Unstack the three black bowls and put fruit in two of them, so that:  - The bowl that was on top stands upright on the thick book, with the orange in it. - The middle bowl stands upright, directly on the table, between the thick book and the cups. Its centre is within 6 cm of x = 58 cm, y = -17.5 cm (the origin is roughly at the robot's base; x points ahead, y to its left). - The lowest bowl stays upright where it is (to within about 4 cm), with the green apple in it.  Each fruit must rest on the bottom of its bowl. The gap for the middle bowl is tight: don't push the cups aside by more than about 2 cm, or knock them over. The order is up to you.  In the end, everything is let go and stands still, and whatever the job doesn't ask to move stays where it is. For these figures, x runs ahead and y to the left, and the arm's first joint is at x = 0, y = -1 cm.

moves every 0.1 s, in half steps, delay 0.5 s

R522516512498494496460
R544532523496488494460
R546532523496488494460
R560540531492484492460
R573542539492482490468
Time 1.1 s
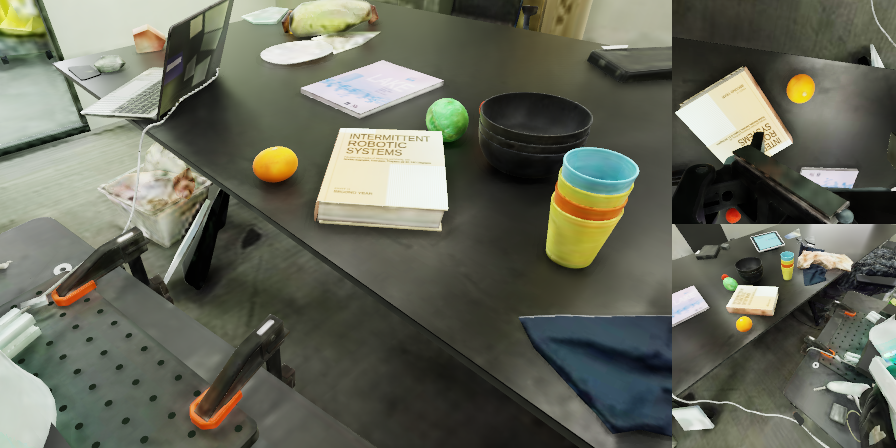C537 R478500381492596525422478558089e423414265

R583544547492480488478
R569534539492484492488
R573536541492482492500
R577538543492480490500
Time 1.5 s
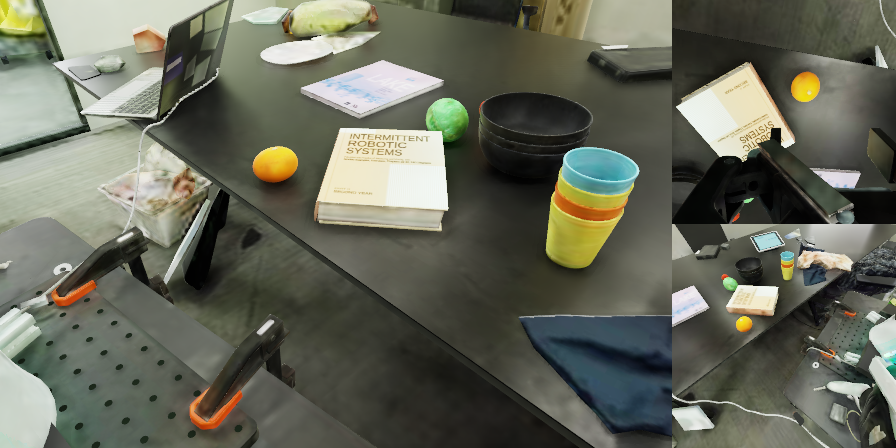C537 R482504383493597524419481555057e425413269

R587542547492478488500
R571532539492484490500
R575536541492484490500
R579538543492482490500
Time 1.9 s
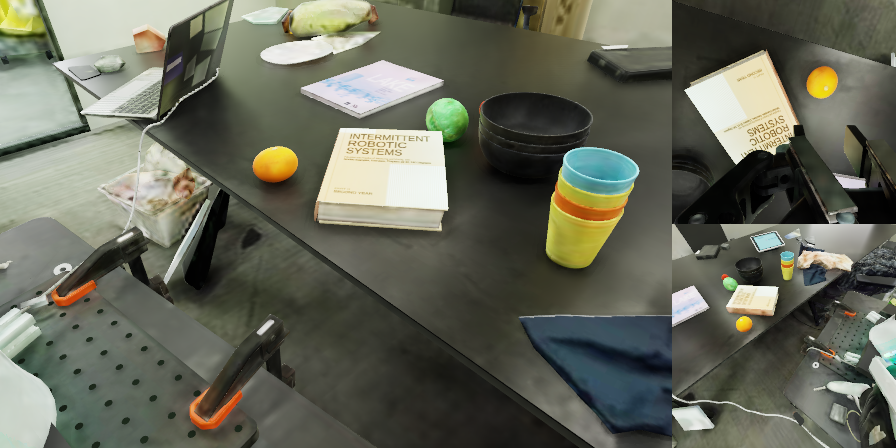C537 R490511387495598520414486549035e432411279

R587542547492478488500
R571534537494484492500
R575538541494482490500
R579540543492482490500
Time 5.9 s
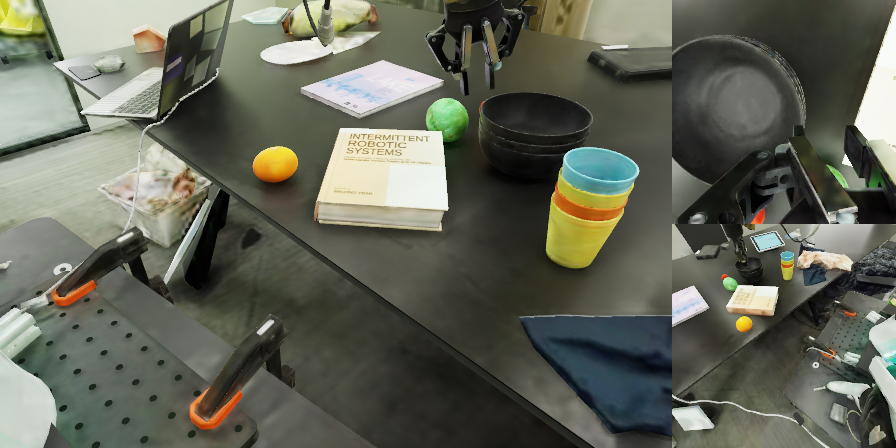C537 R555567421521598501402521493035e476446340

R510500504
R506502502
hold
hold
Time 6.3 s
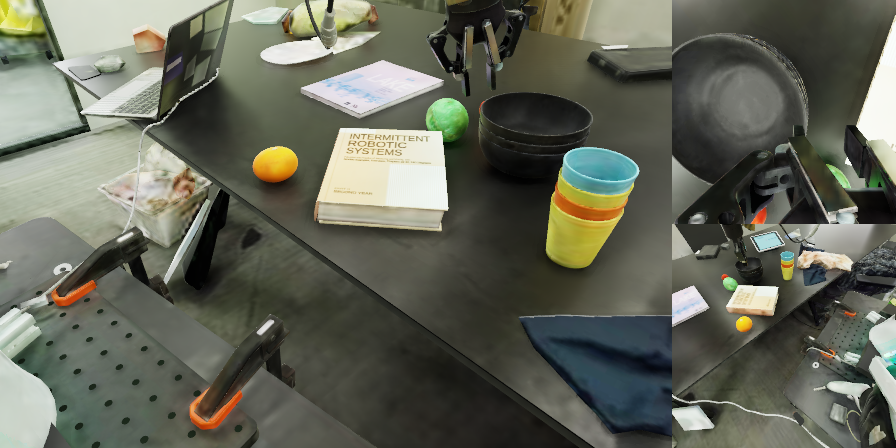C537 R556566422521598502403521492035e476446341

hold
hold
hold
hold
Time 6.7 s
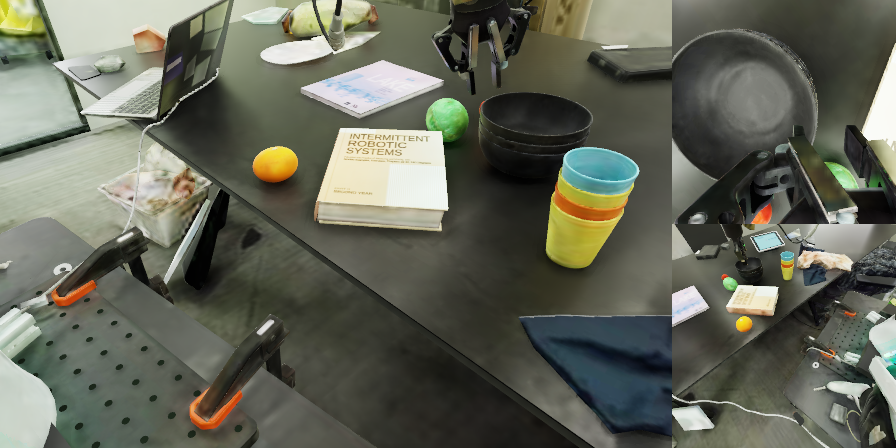C537 R558566422522597502403522491035e477447341

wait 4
R502520500
R506538502
R508544502
R512550506
R514546508
R516540510
R514532510
R512524510
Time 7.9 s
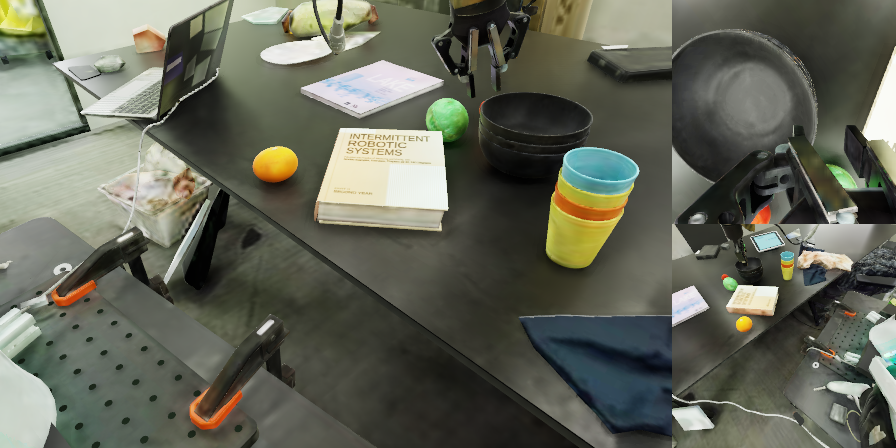C537 R558569422522598501403522491035e477449342

R512520510
R512520510
R512522510
R510524508
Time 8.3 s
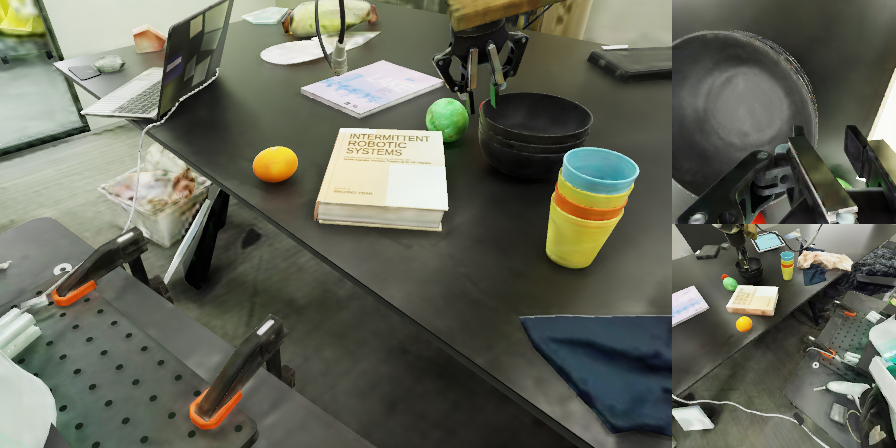C537 R559575422522598501403522491035e479452343

R510518508
R508514508
R506508508
R506504506
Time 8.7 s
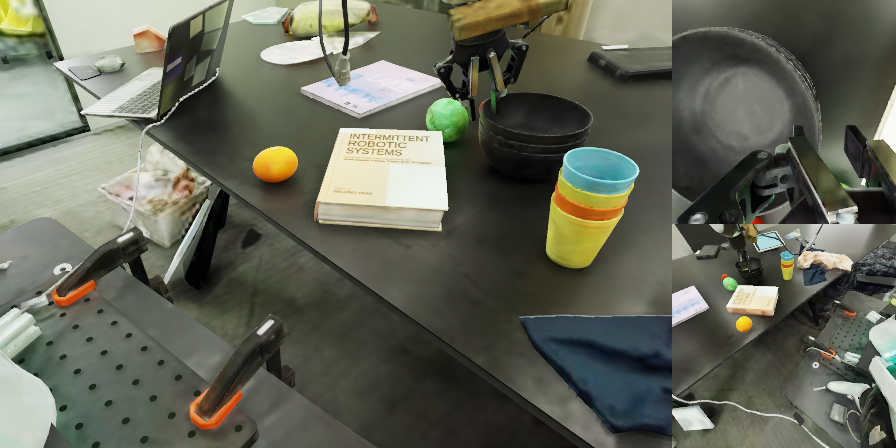C537 R560578422522598501403522491035e480455344

R506504506
R504504506
R504504504
R502504504
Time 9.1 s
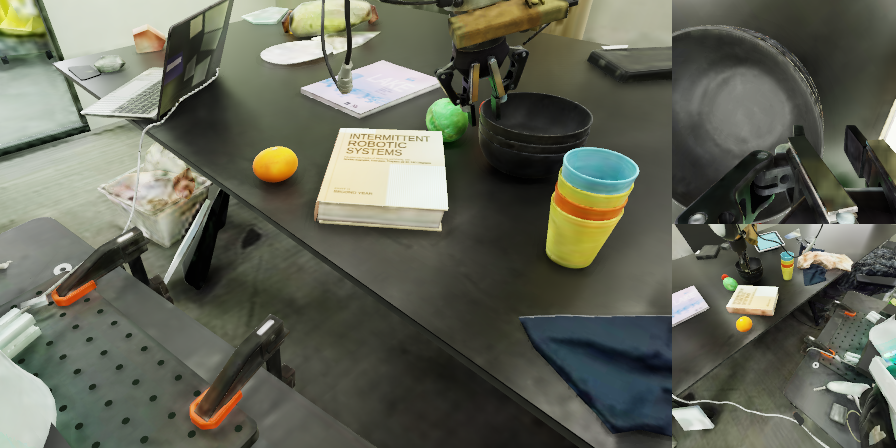C537 R560580423522598501403522491035e480456345

hold
hold
hold
hold
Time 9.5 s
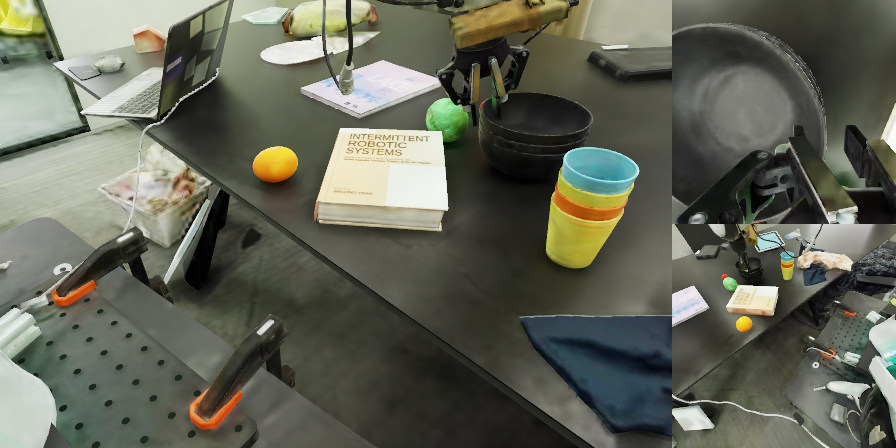C537 R561580423522598501403522491035e480457345

hold
R498498498500500500465
R498498498500500500465
R498498498500500500468
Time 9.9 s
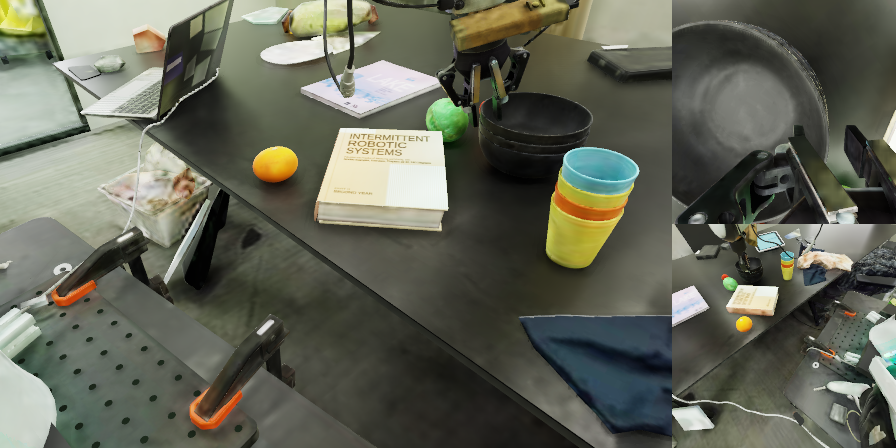C537 R561580423522597502403522491035e480457345

R498500498500500500478
R498500498500500500488
R498498498
R498476498
R498454498
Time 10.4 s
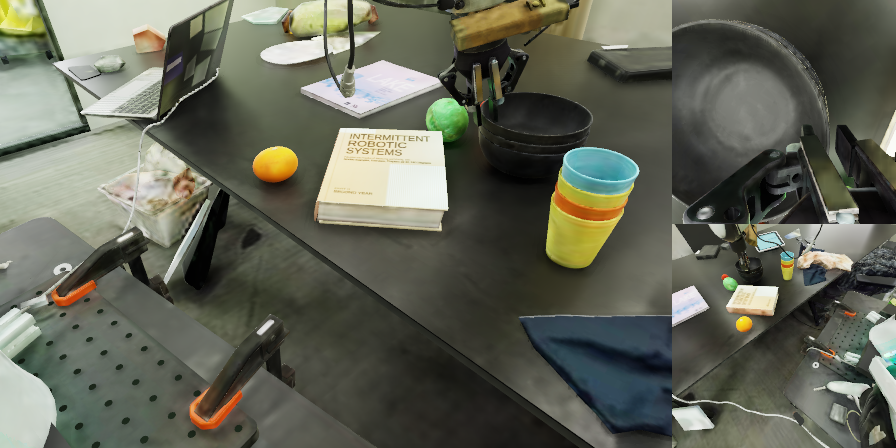C537 R561580423522597502403522491012e481457345

R498424498
R498400496
R494394492
R488400488
R484430484
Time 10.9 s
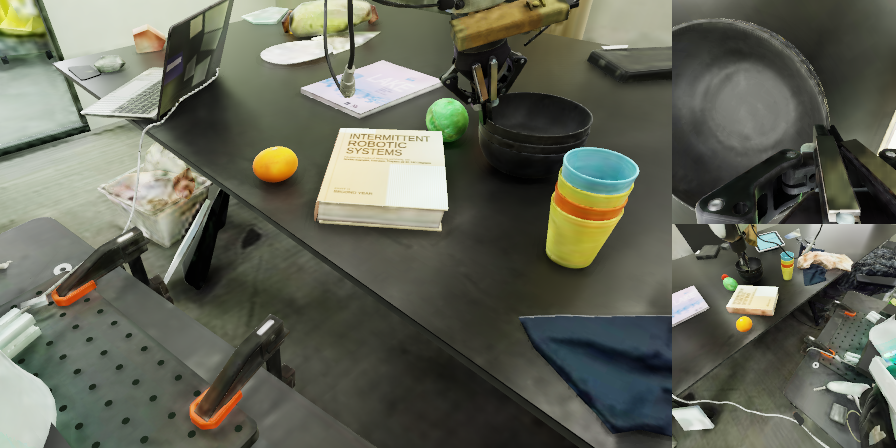C537 R561580424523597502403523491004e480456345

R480460484496498504496
R478482482496498504496
R478492484496498506496
R478492484496498504496
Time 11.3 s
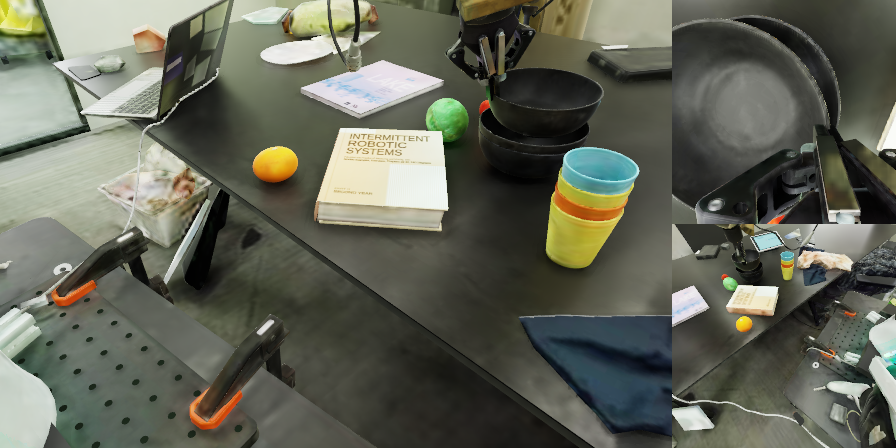C537 R563567425524597503403524492004e479452343

R480490488496498504496
R482488488
R486488492
R492490494
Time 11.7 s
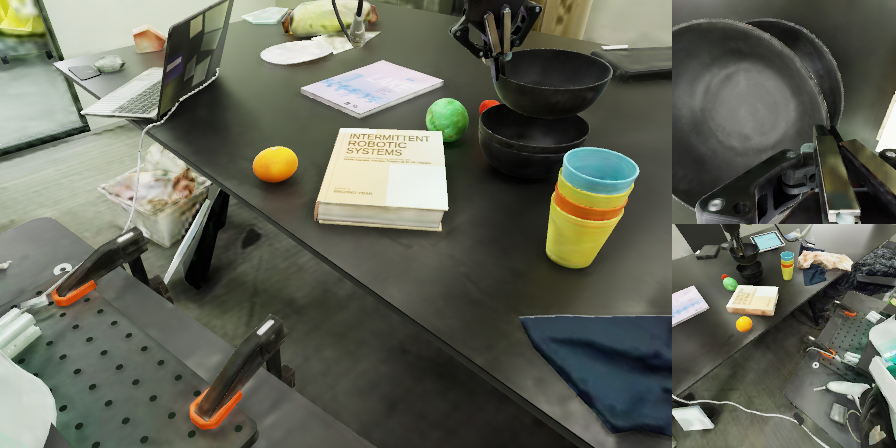C537 R563563425524597503403524492004e478449342

R496496498
hold
R500504502
R502504502
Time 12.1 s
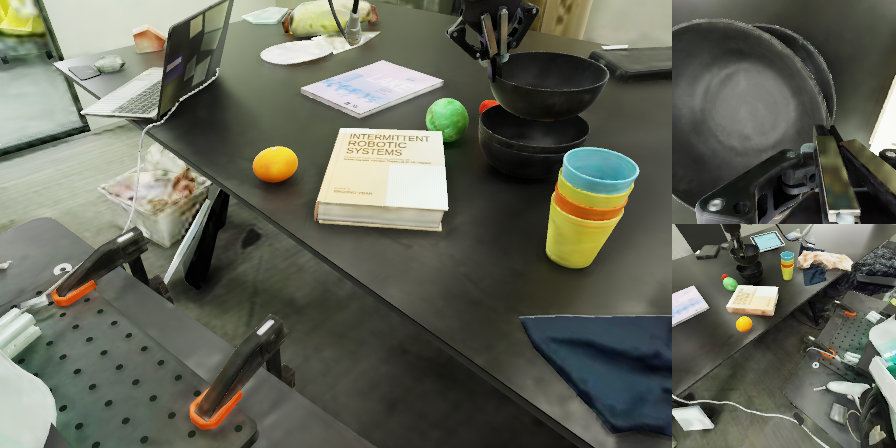C537 R561563424523597502403523491004e478448341

R504504502
R504502504
R504502504
R504502504
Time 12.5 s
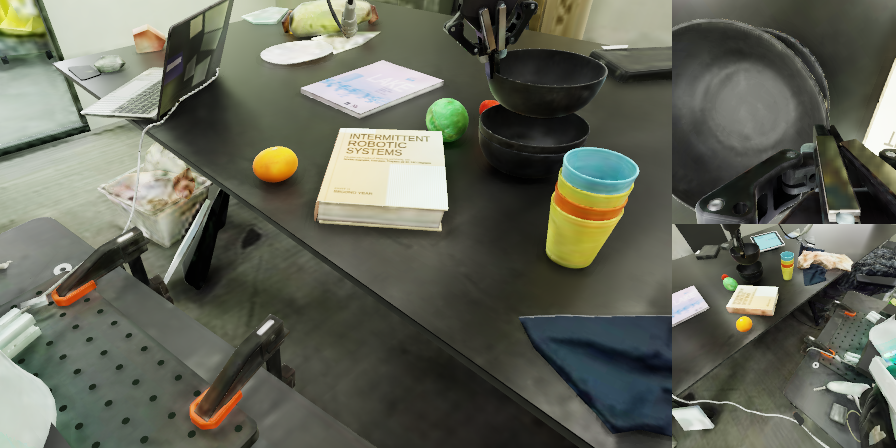C537 R560562423522597501403522491004e477447340

R504502504
R504502504
R482488498
R458474491
R430474483
R408476473
R397480466
R423486465
R425492461
R425496459
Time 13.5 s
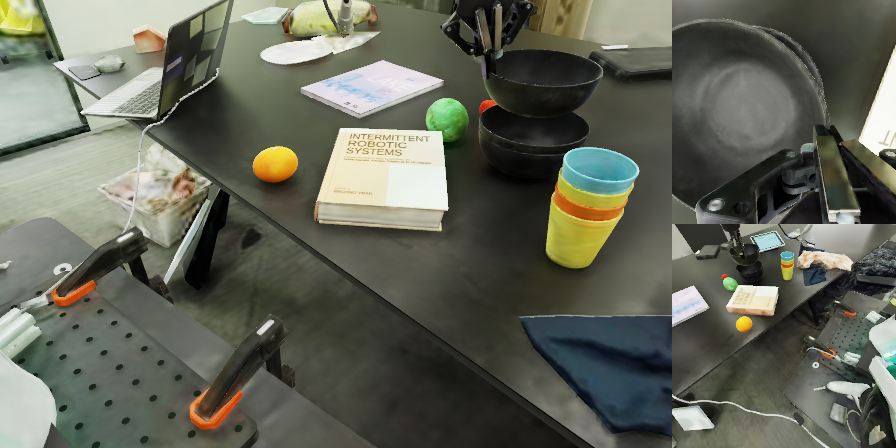C537 R557561423522598501403522490004e475445340

R415500457502502496496
R433498465
R427496465
R425496465
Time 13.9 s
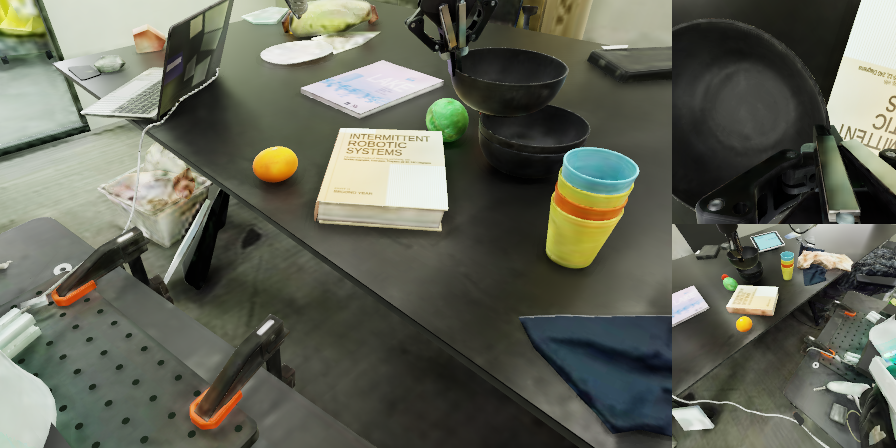C537 R544560422520598501403520490004e469438338

R415500463
R434498469
R430500469
R428504469
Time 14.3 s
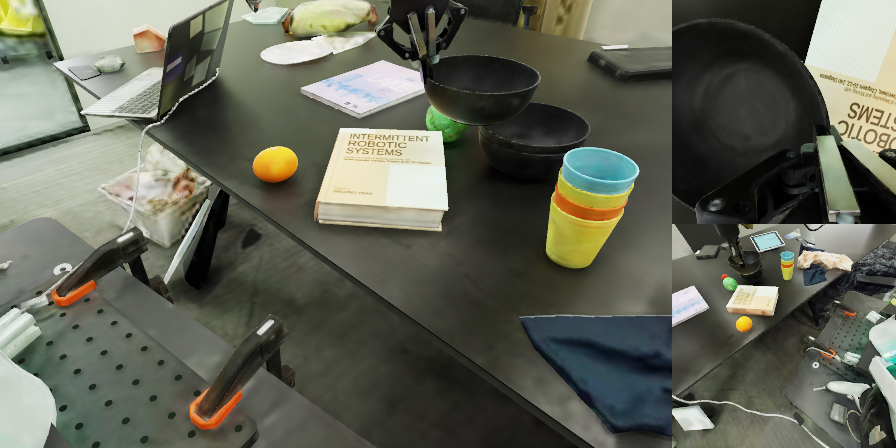C537 R533561418520598501402520490004e465434336

R417508465
R436504471
R434514471
R438518473
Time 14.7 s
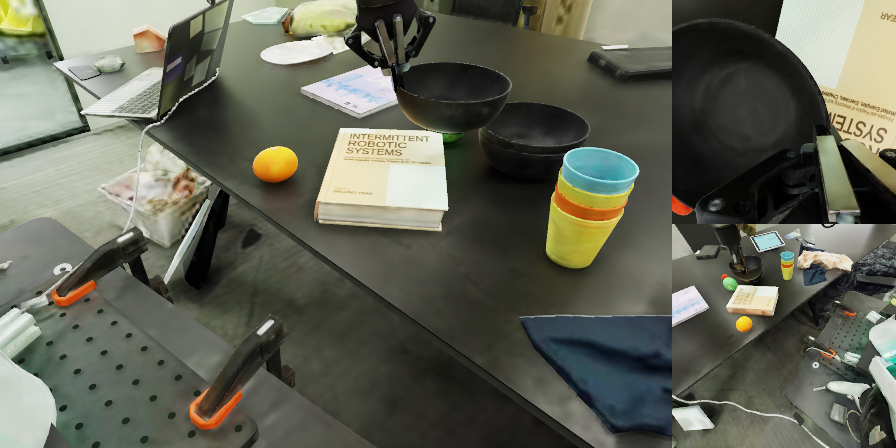C537 R522563415520598501402520490004e461430334

R440524473
R452518479
R466520485
R478520488
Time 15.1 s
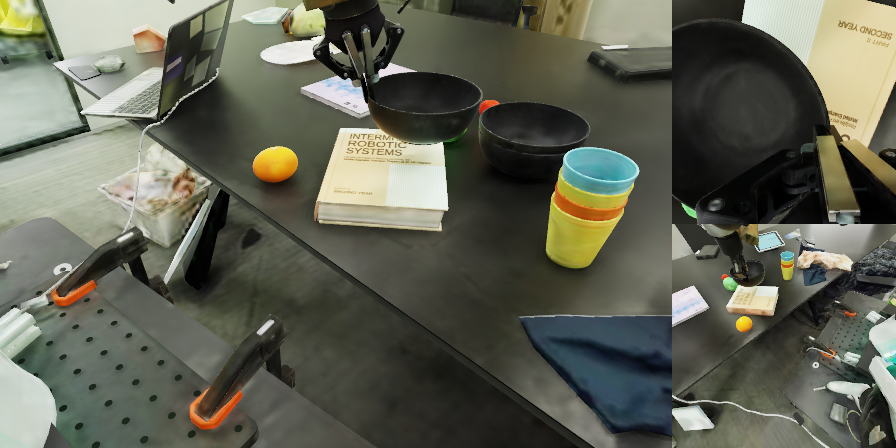C537 R511566412520598501403520490004e457428333

R484524490
R488526492
R490524496
R494524500
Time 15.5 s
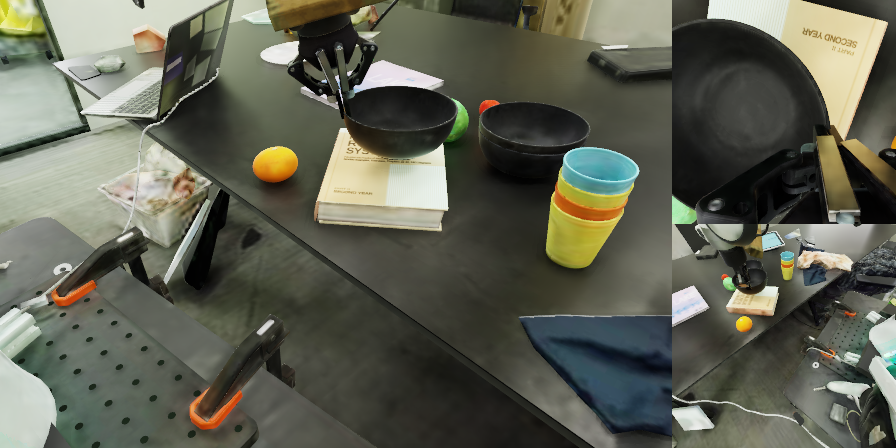C537 R503571409520598500403520490004e455428333

R498524502
R500524502
R502526502
R502524504
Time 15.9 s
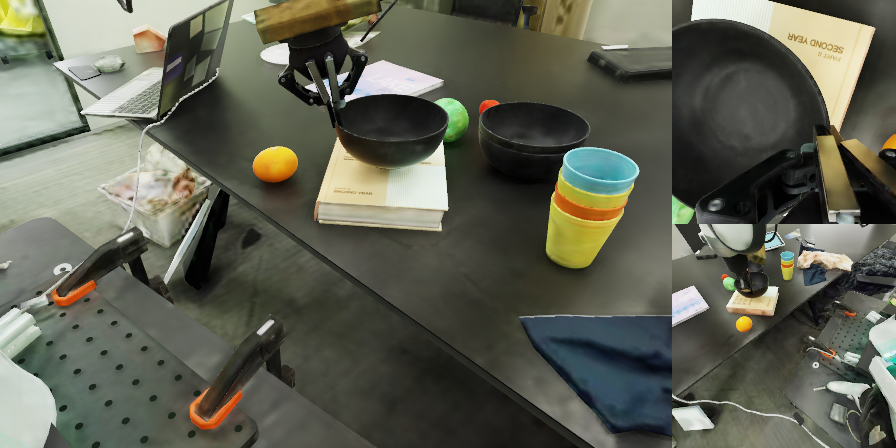C537 R501574408521598501403521490004e454428334

R502518504
R502512506
R502506508
R502504508
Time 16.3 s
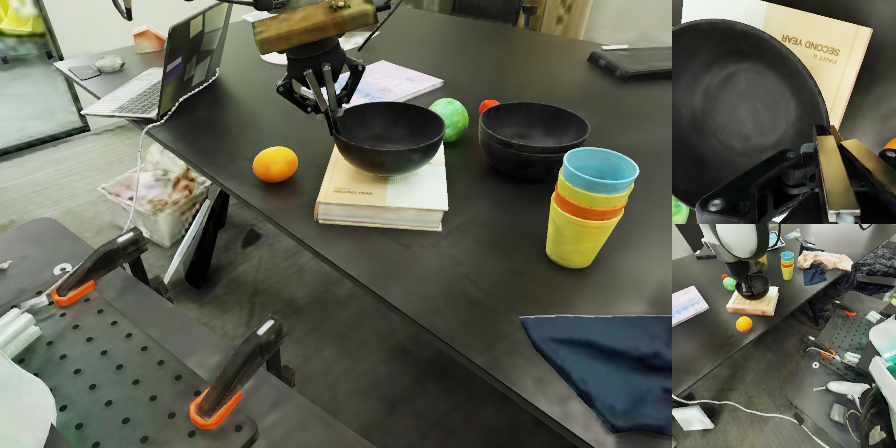C537 R500576408521598501403521491004e454429335

R502504508
R502504508
R502504506
R502504504
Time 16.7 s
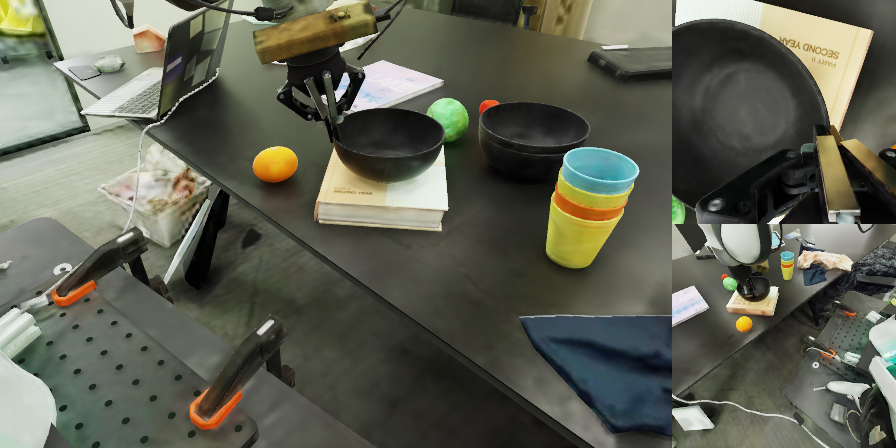C537 R500578407520598501403520491004e455430336

hold
hold
hold
hold
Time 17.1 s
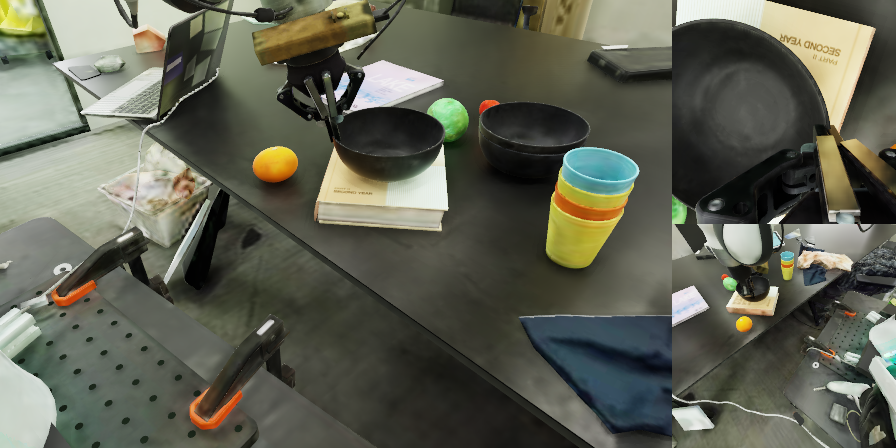C537 R500578408522598502403522491004e455430337

hold
R500498502500500502531
R500498502500500502531
R500500500500500502529
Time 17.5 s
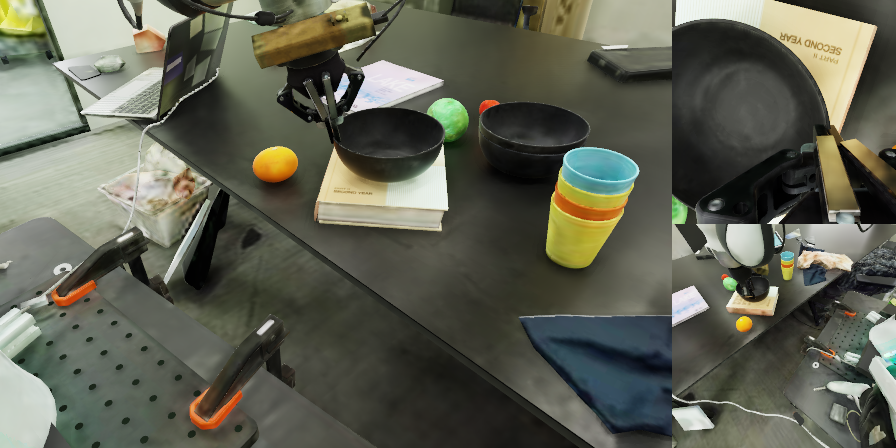C537 R501579408522598502403522491004e455431337

R500500498500500502519
R498502496500500502510
R498502496
R498502496
R498502496
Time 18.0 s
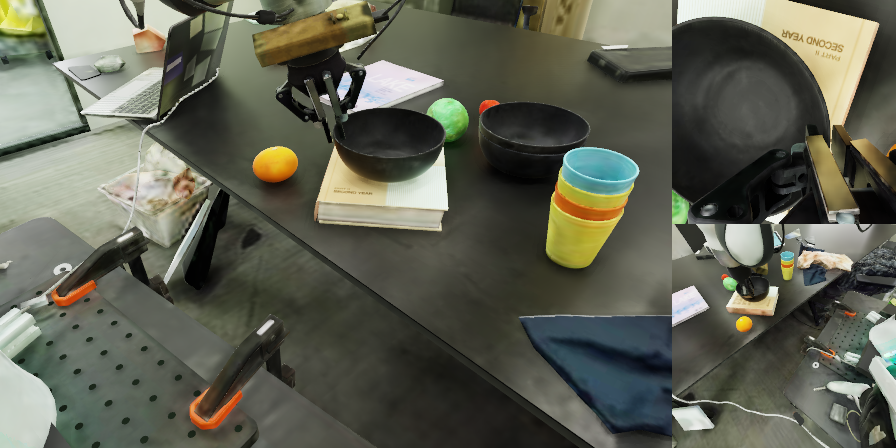C537 R501578409522597502403522491025e455431337

R496502496
R496502498
R496502498
R496500498
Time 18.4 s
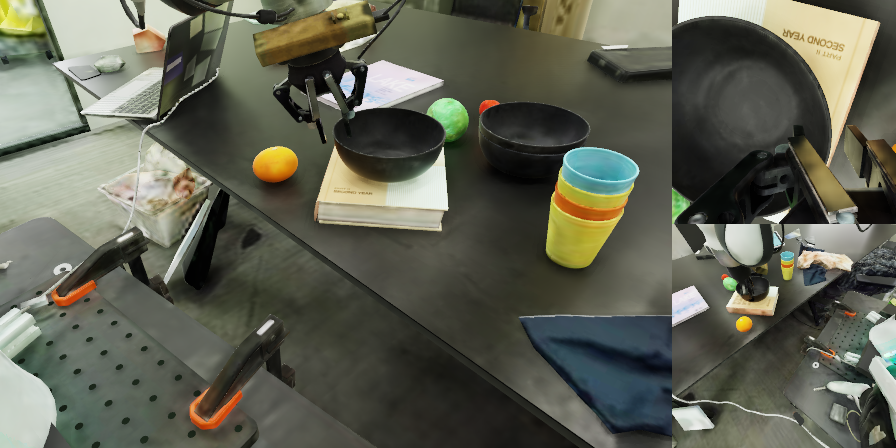C537 R501578409522597502403522491035e455431337

hold
hold
hold
hold
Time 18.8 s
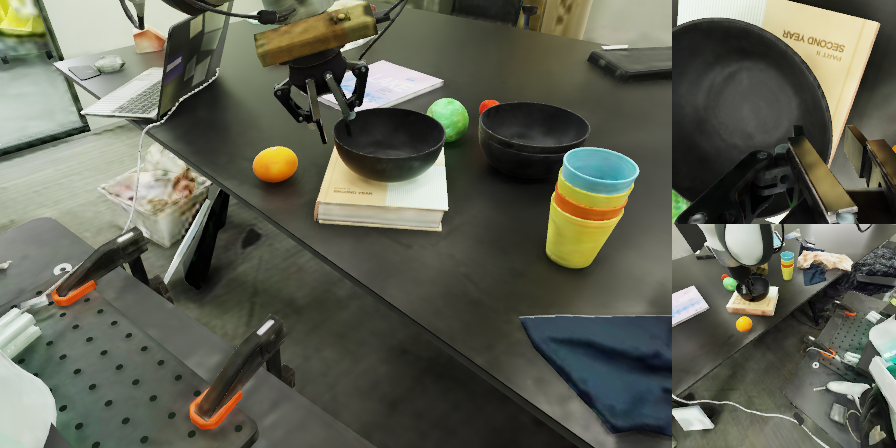C537 R501578408522598502403522491035e455431337

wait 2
R494472502500500502540
R486446504500500504540
R460442513498500510540
R434446517496500514540
R420458519494500516533
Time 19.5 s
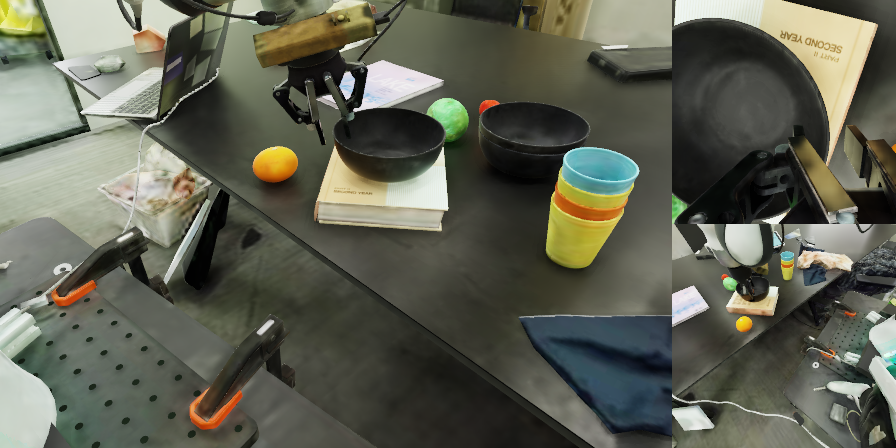C537 R501579408521598502403521491035e455430336

R414480521494500518524
R414498523494500520515
R422510523494500520506
R440524523494500516500
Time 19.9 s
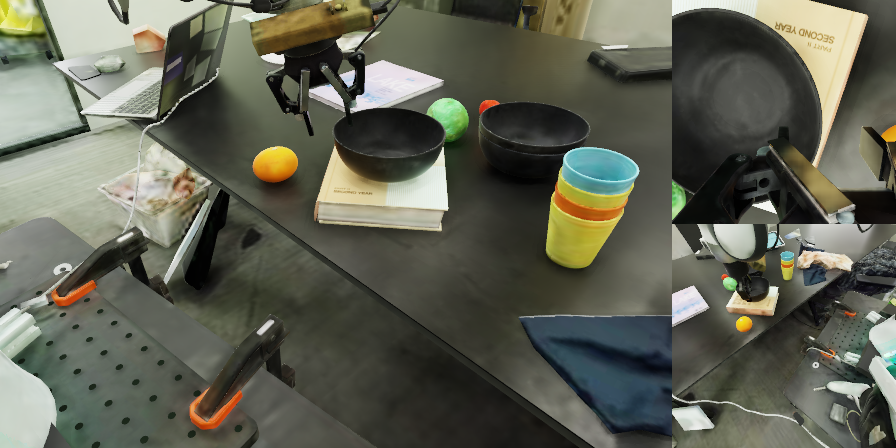C537 R497574411517598503402517491065e454429334

R460534521494500512500
R474542518494500508500
R482544518494500506500
R490534518496500504500
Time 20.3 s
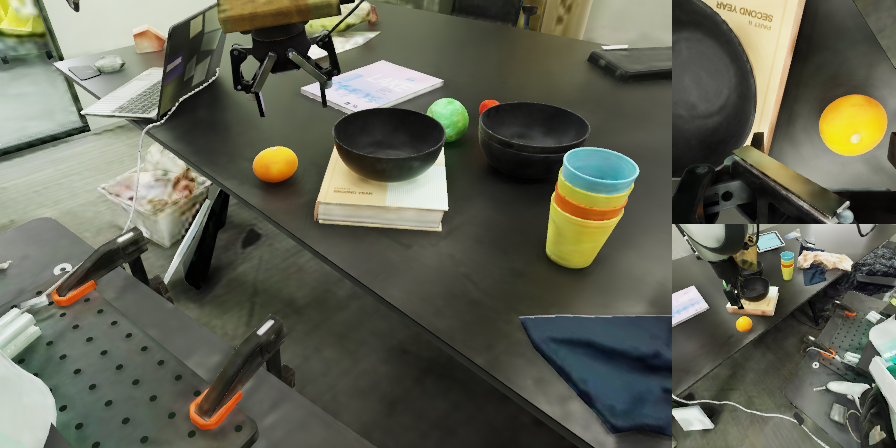C537 R482572414507600502401507491089e453427333

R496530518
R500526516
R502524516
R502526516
